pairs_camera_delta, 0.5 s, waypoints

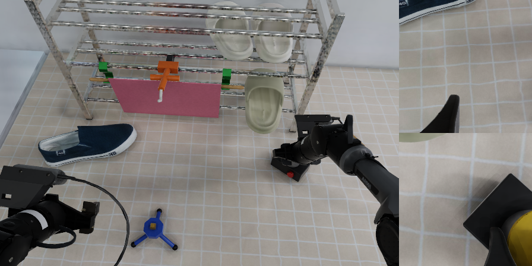R 252 66 825, -5 26 97, 100 -2 5, 46. L -249 140 595, 6 -2 100, 99 12 -6, 89. Camera 764, 0 -58 -81

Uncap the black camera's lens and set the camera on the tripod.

R: position x=-99 y=-4 z=-110 rotation rx=-3.4 ry=-21.0 rz=+19.1 grip=-46 | L: position x=+131 y=-49 z=-5 rotation rx=+16.1 ry=+12.4 rz=+36.2 grip=+11
